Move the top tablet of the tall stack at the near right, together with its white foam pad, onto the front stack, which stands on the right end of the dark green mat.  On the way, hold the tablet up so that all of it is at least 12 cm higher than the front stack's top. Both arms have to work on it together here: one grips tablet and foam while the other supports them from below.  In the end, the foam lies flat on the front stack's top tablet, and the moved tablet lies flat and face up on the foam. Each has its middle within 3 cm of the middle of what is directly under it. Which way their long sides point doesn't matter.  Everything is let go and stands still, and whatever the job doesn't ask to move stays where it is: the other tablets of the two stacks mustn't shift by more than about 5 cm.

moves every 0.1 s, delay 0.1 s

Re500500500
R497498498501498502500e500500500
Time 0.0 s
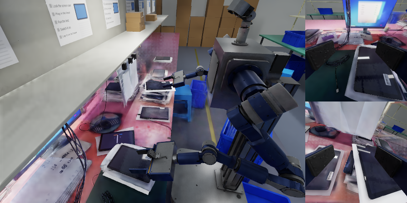C534 R520651548410538520510473596086e662631531 L477650354409537520522500598087e616634322

R495499497504497503500e501499501
R496502498506497503500e501499501
R497503498507496503500e503498501
R497504498509495503500e503497502
R498506498511495504500e504496502
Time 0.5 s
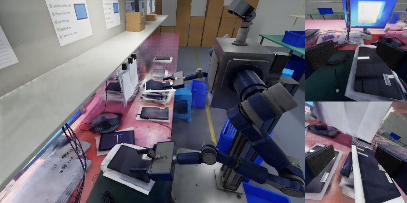C534 R518653547407532519505462592086e663631531 L477650354409537520522500598087e616634322

R500507500512496505500e505495502
R503508501513496504500e505495502
R506509502515497504500e506495502
R509511504516499504500e506494502
R513512505518499503500e506494503
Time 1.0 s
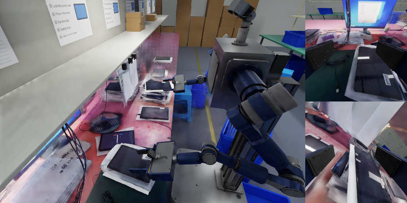C534 R521659548404520519502436576086e666627533 L477650354409537520522500598087e616634322

R516512506519500503500e506493505
R520512508519502503500e506493504
R524514508520503501500e506493503
R525511508520503500500e506493503
R527511508519503499500e505494502
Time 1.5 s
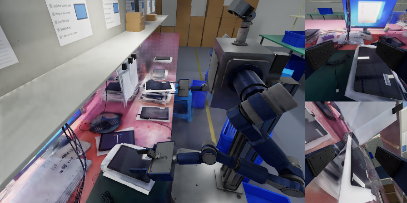C534 R533666552404510528504411545086e670623534 L477650354409537520522500598087e616634322

R529509508519504499500e505494502
R529508507518504499500e504495503
R527506506517504499500e503496503
R525505505516504498500e502496502
R522503504513503498500e503496502
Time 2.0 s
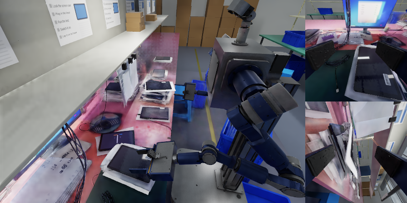C534 R549671555407502537502401511086e672620535 L477650354409537520522500598087e616634322

R518501503510503499500e502497502
R512501502507502499500e501499501
R506500501504501500500e501499500
Re500500500
R499498500
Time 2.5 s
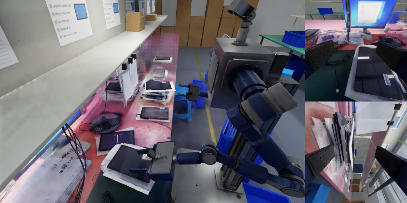C534 R555673556408500540500400499086e672620536 L477650354409537520522500598087e616634322

R499498500
R498499500
R498499500
R499498500
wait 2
R480504508e489510504
R444508523e468528510
R438505527e464529511
R469500514e482513505
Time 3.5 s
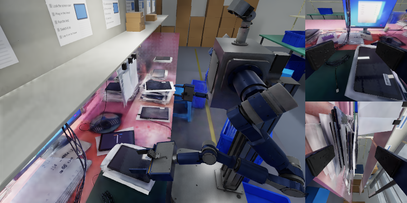C534 R538674563408500540500400500086e666625538 L477650354409537520522500598087e616634322

R493499502
hold
hold
hold
hold
R499499500500500500466
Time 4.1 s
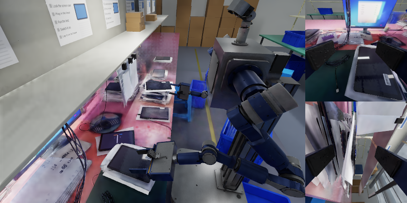C534 R536674565408499540500400499086e662628539 L477650354409537520522500598087e616634322

R498500501500500500466
R497500502500500500461
R496499501500500500470
R496500501500500500487
R496500502500500500494
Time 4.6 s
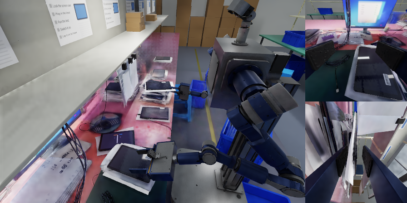C534 R535675565408500539500400499027e662629539 L477650354409537520522500598087e616634322

R495500503
R494500503
R496500501500500500475
R499501500500500500476
R500499500500500500490
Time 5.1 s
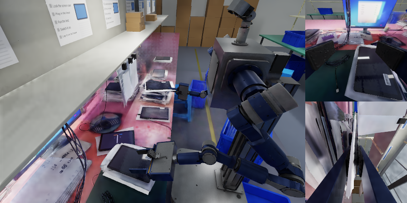C534 R533675565408500539499400500011e661629540 L477650354409537520522500598087e616634322

R501496500500500500490
R505490498500499500490
R508485495
R508480486500496500490
R507476479500492500490
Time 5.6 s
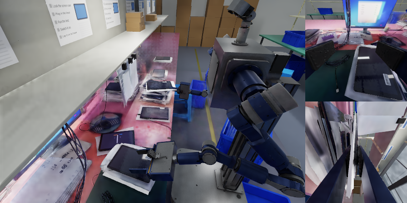C534 R537671562407502537498400502011e665625542 L477650354409537520522500598087e616634322

R501474470501488500490
R496473462501485500490
R493472458501483500490
R491473457500482500490
R491472457500482500490
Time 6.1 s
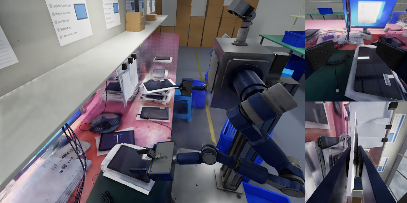C534 R534657543401503510497400501011e667615554 L477650354409537520522500598087e616634322

R491472457501483501490
R491472457501483501490
R491472457500482500490
R491472457500482501490
R491472457501482501490
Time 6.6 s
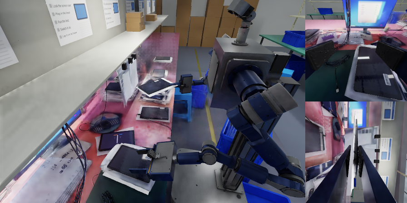C534 R529643519403502477497400501011e658608571 L477650354409537520522500598087e616634322

R491472457501482501490
R492472457501482501490
R492471457501483501490
R492471457500483501490
R492471457500482501490
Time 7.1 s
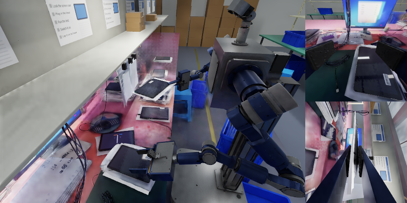C534 R524628496416502446497400501011e638604585 L477650354409537520522500598087e616634322

R492471458501482501490
R492471458501483502490
R492471457501483502490
R494473461501484502490
R496477467501486502490
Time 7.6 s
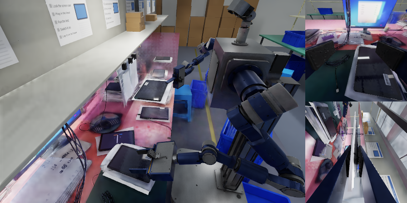C534 R520616476435503424496400500011e612598592 L477650354409537520522500598087e616634322

R497483477501490502490
R498488485500494502490
R499493492500497501490
R500497497
hold
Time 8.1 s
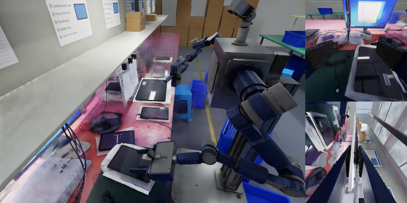C534 R517610467445502417498400499011e596590592 L477650354409537520522500598087e616634322

hold
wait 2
L498498502500501501500e499501499
L494493506498503504500e495502497
L489487512496505508500e491504495
L485480519495508511500e486506492
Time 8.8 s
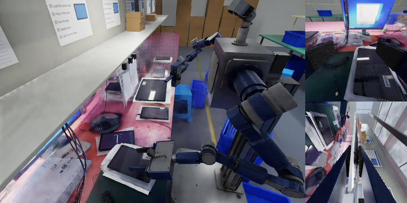C534 R517610467445502417499400499011e596590592 L474647357408532523526504597087e614635320

L482474525493511514500e481507490
L482469531492513518500e477507488
L484465537491515521500e474507486
L488463541489516523500e470507484
L493462544489518524500e467506483
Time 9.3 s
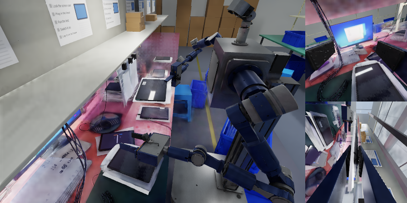C534 R517610467445502417499400499011e596590592 L466630375410504544543531585087e601638314

L499464546487519525500e464504483
L507467546487520527500e464502484
L514473544486521528500e463500483
L520480540488521526500e462497483
L524486535487521526500e461495483
